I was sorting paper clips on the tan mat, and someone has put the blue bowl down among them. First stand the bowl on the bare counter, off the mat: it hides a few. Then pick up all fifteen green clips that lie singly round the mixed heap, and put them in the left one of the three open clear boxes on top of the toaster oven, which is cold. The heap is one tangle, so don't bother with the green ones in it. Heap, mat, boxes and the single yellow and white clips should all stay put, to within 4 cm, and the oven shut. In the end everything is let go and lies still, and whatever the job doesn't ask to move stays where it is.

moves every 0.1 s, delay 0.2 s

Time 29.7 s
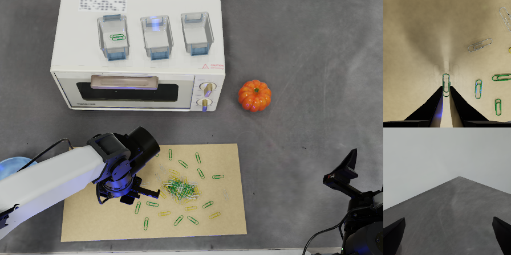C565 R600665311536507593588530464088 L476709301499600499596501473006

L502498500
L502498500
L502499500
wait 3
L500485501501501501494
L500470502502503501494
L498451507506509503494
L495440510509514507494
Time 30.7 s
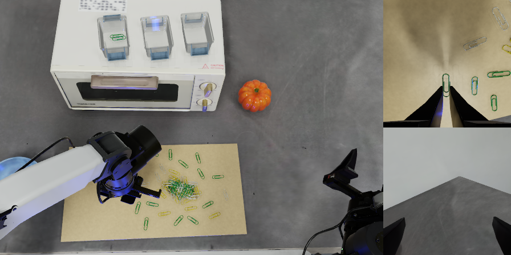C565 R600665311536507593588530464088 L477703301500600500596500471006

L493436518512519509494
L491438524513522511494
L490443533515525512494
L491447538516527513494
L491452545516528513494
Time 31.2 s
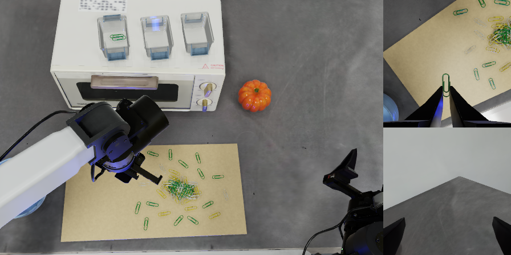C565 R600665311536507593588530464088 L477673312494598521582517445006

L492454550516529513494
L493459556516528513494
L494463559516528512494
L496470564515526511494
L498474567514524510494
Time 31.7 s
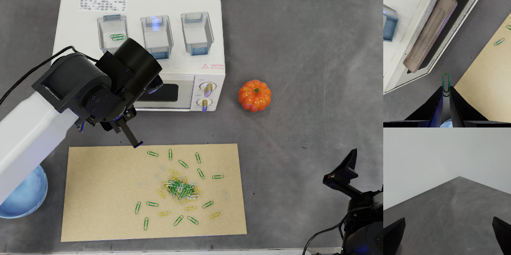C565 R600665311536507593588530464088 L474651336494588548548545424006

L499486570511519508494
L500496569508516506494
L502512558504510503494
L503524547501505501494
L504528530
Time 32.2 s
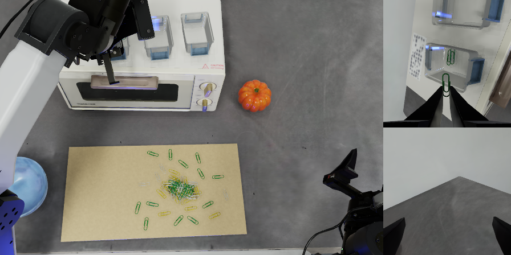C565 R600665311536507593588530464088 L470644367499578562521561424006

L503527518
L504520509
L503511505502500498494
L502504504502500498494
L502501504
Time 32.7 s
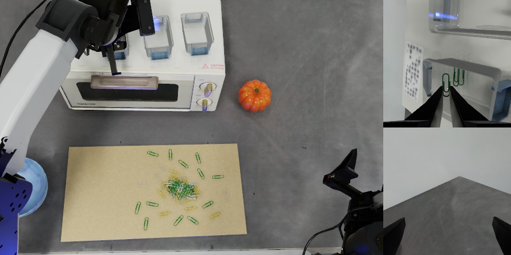C565 R600665311536507593588530464088 L470656374499579561519560422006

L502501503
L501501502
L501501502
L501502502
L501502502
hold
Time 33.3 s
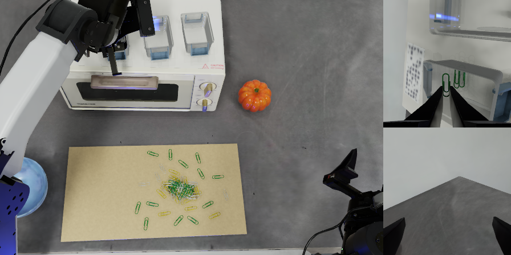C565 R600665311536507593588530464088 L471656375500578562520561423006

hold
hold
L500499500500500499514
L500497500500500499506
L501486498
L501475494
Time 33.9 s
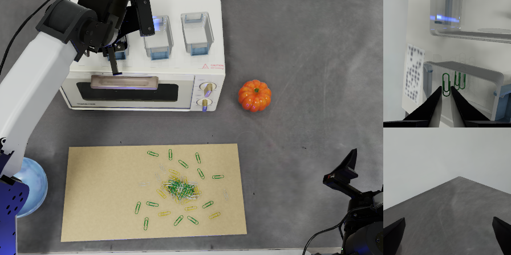C565 R600665311536507593588530464088 L471656375501578562520561423014

L503472475
L504475456497500502500
L506488439494493500500
L505499432492486497500
L505519431489480495505
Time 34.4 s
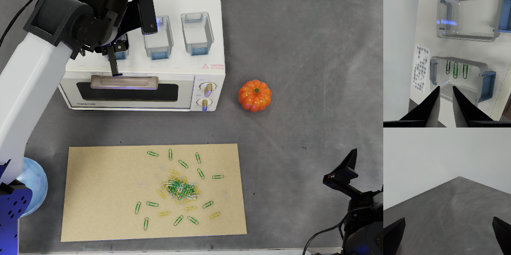C565 R600665311536507593588530464088 L474643362502579562521560423012

L504530434487476493505
L504536438486472492500
L505540440485469491500
L505545443484468491500
L505548445484467490500
